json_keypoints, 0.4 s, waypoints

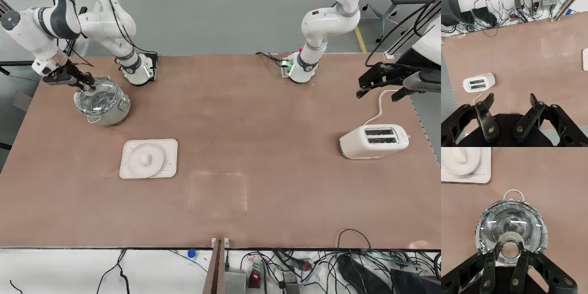R 237 -675 201, -1 0 -100, 13 -99 0, 46. L 533 448 515, 3 1 -100, -13 -99 -1, 84. Camera 827 29 935, -34 -2 -94, 0 100 -2
{"right": {"points": [237.3, -675.5, 320.6, 232.2, -642.7, 200.7, 240.8, -708.0, 200.6]}, "left": {"points": [529.6, 446.5, 635.3, 526.7, 395.9, 514.7, 539.8, 499.2, 516.0]}}

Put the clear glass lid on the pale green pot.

{"right": {"points": [237.7, -670.8, 322.1, 235.7, -658.0, 202.1, 239.2, -683.4, 202.1]}, "left": {"points": [529.6, 446.5, 635.3, 526.6, 395.8, 514.7, 539.8, 499.3, 516.1]}}
